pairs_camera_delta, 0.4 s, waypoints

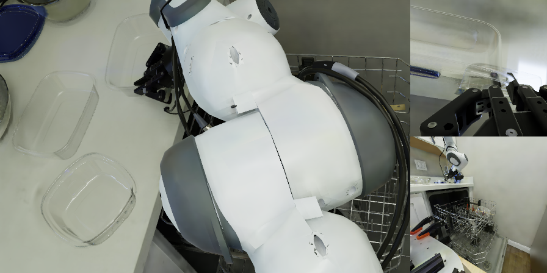R -133 -103 1077, -69 29 66, 4 93 -37, 15. Camera 856, -26 -51 -82

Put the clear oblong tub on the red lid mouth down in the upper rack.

position x=-1 y=-23 z=-44 rotation rx=-0.5 ry=+0.1 rz=-0.2 grip=-15
